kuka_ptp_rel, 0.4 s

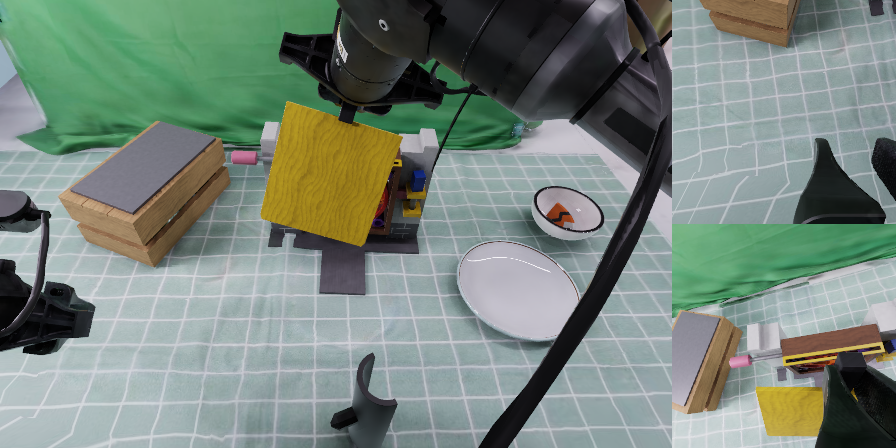R joints 48 112 -121 -36 66 65, 395 8 305, 69 7 -72, -13 -97 -22, 16. L joints -4 47 -39 -1 54 4, 207 278 180, 51 -5 -86, -11 -99 -1, 35. Camera 12 29 517, 69 -2 -73, 1 -100 3

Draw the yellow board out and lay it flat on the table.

R: PTP_REL {A1 -2.78, A2 2.56, A3 8.05, A4 19.23, A5 0.31, A6 11.94}
R: GRIP(0.0)
L: GRIP(36.2)
